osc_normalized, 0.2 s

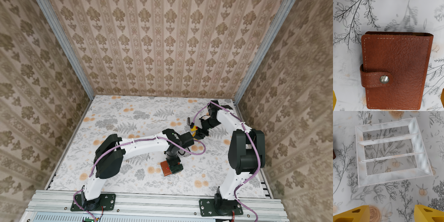R 342 -188 112, 1 59 -81, 100 -3 0, 39. L 194 -68 66, 4 -4 -100, -91 -41 -2, 93. Camera -116 -40 837, 65 1 -76, 3 -100 1

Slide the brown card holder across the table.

[-0.002, -0.001, -0.004, 0.000, 0.000, 0.000, 0.14, 0.002, -0.003, 0.000, 0.000, 0.000, 0.000, -1.00]
